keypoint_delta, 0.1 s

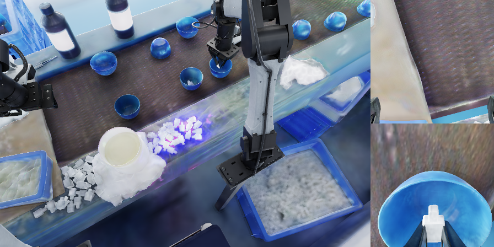R 132 684 642, 1 100 -1, 71 -1 -71, 16. L -429 574 370, -6 97 24, 97 0 22, 97. Camera 712, 0 87 49, 100 0 0

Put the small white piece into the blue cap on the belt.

R501527501505500495495500506 L500500500504500501496500499
